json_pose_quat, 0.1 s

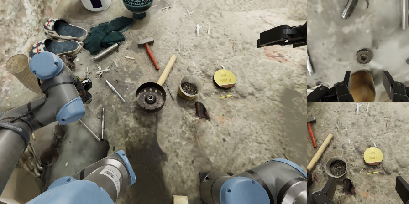R 375 -309 417, 49 3 -87, 3 -100 -2, 87. L 389 324 86, 18 12 -98, -60 80 -1, 50. Camera 77 2 745, 39 0 -92, 0 -100 0
{"right": {"position": [0.375, -0.309, 0.417], "rotation": [0.012, -0.967, -0.013, -0.254], "gripper": 0.087}, "left": {"position": [0.389, 0.324, 0.086], "rotation": [0.105, -0.314, 0.943, 0.030], "gripper": 0.050}}

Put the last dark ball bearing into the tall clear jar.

{"left": {"position": [0.388, 0.323, 0.051], "rotation": [0.116, -0.277, 0.953, 0.033], "gripper": 0.049}}
